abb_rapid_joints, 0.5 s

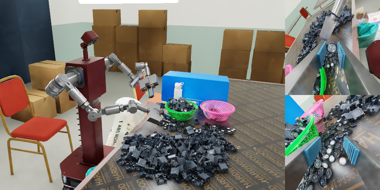R joints -49 96 62 -60 22 38 22, 646 -8 79, 74 47 -48, 26 -86 -44, 46. L joints -129 -74 132 -115 -47 73 34, 482 95 203, 39 -73 -56, -88 -11 -46, 23. Camera 1034 -1616 863, -32 88 -34, 94 34 0
T_ROB_R: MoveAbsJ [-48.8,95.5,61.7,-59.9,22.0,38.1,21.8], vmax, fine, tool0;
T_ROB_R: g_MoveTo 46.4;
T_ROB_L: MoveAbsJ [-129.4,-74.2,131.8,-115.5,-47.3,72.8,33.7], vmax, fine, tool0;
T_ROB_L: g_MoveTo 22.8;

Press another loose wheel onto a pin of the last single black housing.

T_ROB_R: MoveAbsJ [-39.3,106.0,61.1,-34.9,-11.1,27.0,23.1], vmax, fine, tool0;
T_ROB_R: g_MoveTo 46.6;
T_ROB_L: MoveAbsJ [-131.2,-73.7,132.9,-115.4,-47.5,73.7,36.2], vmax, fine, tool0;
T_ROB_L: g_MoveTo 0.0;
